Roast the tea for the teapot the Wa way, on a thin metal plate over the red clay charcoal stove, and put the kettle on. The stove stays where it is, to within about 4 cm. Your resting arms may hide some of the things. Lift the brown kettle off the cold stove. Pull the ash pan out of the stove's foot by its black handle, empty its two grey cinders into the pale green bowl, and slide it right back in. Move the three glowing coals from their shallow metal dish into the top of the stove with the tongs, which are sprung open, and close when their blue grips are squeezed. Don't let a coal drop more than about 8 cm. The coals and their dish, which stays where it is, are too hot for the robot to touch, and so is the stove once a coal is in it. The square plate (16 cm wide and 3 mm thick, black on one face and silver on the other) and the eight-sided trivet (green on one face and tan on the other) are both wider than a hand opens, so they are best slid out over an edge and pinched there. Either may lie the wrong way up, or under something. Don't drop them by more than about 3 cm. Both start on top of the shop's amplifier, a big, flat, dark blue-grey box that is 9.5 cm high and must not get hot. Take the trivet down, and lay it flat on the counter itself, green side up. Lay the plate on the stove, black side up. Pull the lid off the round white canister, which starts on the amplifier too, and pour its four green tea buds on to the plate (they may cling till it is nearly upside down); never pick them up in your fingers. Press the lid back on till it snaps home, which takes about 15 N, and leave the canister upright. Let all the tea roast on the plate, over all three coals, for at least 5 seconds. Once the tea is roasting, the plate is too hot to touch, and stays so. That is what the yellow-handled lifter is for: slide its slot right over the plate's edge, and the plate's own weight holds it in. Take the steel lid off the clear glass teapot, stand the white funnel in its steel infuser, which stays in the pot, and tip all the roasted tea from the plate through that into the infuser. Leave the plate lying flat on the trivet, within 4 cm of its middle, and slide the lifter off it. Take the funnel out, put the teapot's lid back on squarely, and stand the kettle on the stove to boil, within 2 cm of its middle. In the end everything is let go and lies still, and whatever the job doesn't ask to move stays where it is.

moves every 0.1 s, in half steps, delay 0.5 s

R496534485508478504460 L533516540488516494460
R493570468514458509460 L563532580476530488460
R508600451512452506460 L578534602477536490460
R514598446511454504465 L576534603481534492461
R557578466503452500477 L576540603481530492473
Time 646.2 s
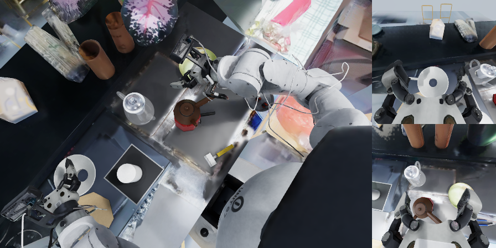C575 R494656339426557536547504588121e609658322 L405649256434526570572496569121e500675174

R599562488495450494489 L576538603483530491487
R595544513497464492500 L578538602481530492500
R572534515498474494500 L575538601480530493500
R558526511498476497500 L578538602474530492500
R557524512498476497500 L579538601471530492500
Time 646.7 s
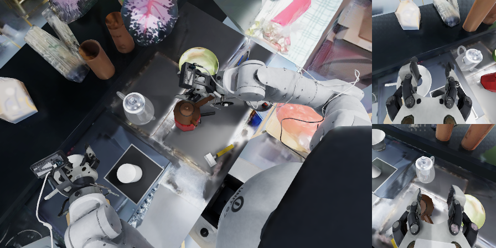C575 R493671328412547509508496600063e625657313 L421658276455544578587500550058e494673180

R568530511495470496500 L575530591471528492500
R580534512495464496500 L569526581470526490500e463442573
R562528516498474497500e509464518 L546516558478520494500e463450551
R538518514498486497500e509436536 L524508535484512499500
R521512504499492496500 L508506514493504500500
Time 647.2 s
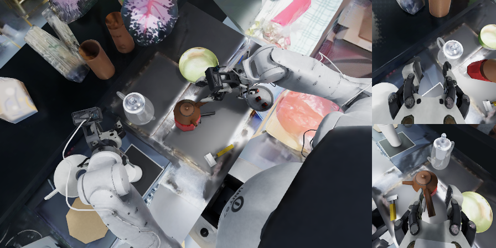C575 R512679327416549479475498597056e639646309 L440668300480562576597500526051e489667195

R511512502 L505500506
R503504500
hold
hold
R484510492 L499516516
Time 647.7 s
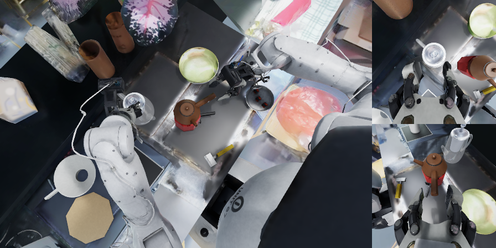C575 R526684328423549458453502588056e641639313 L452674315495576564600498510051e483657209

R468522484 L497534530
R463524478 L500540533
R465520481e479464541 L500536530e487482510
R476514488e483456541 L500522520e484484505
R492516489 L494516509
R498512494500500500460 L496506505500500500460
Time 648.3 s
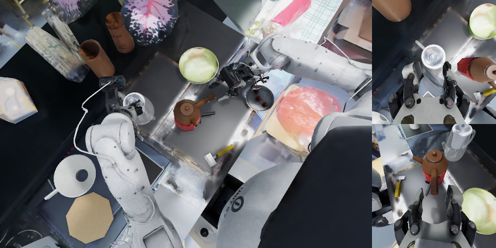C575 R525687327424550458453502588056e641636315 L452676317495576565600498510051e483656210

R499502498500500500460 L500502503499500498460
R498500501500500500460e498490507 L501498502500500500462
R498500501500500500475e498490507 L501498502500500500480
R500500500500500500480 L500498500500500500480
R500500500498500501480 L500500500500500500480
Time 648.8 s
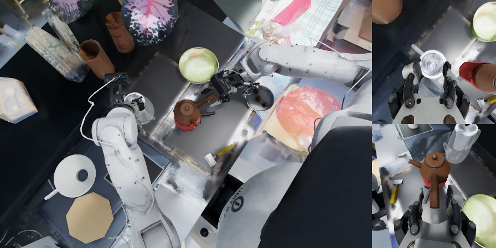C575 R519691324424550458453502588051e637631322 L452682323496577564600498509045e481654212

R500500500498500501480
R501486502 L500480500
R501472502 L500460500
R505450524501510502490 L479448479
R514438548501518502490e526498475 L458450454e461492469
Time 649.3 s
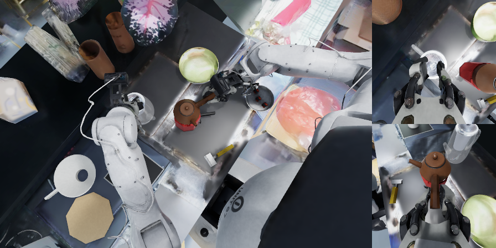C575 R519691324424550458452502588022e637630322 L452682323496577564600498509021e481654212

R525436579500534503490e536510455 L425484419e453506435
R535444599498548501490 L408512396
R537460608500556503490 L414548394
R536470606502556503490 L426562406
R535496612500550503490 L453566435
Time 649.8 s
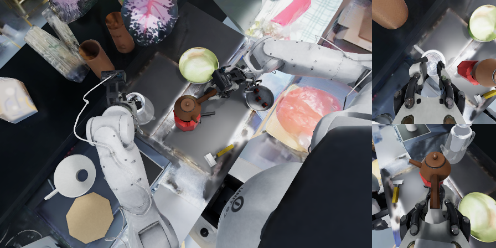C575 R520685327423550462457502590022e639631319 L451675320497577564600497508021e479653211

R532516619500546503490 L469562459e492508456
R530540625500538500490 L489544483e493502475
R527554618500528500490 L494532489
R523564616500520500490e469506541 L502514499
R519570614501516502490e460504550 L502506499
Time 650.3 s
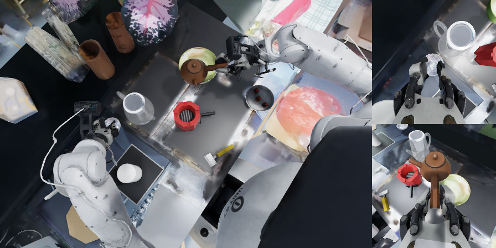C575 R528675354414550498499502600022e646635308 L432682298496577564600498509021e472657194

R512556592501512502490 L500502500
R509540568502508499490
R505534556
R505534556501504502490
R507534555
